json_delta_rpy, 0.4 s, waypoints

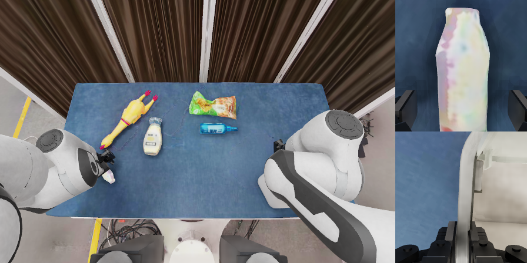R 351 -298 164, 0 0 -100, -90 -43 0, 8. L 358 349 23, 0 0 -100, -66 75 0, 70. Camera 182 -20 854, 38 0 -93, 1 -100 1

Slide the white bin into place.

{"right": {"position": {"x": 3.8, "y": 1.6, "z": -0.1}, "rotation": {"roll": 0.0, "pitch": 0.0, "yaw": -0.5}, "grip": 0.00}, "left": {"position": {"x": -0.3, "y": 0.0, "z": 0.1}}}
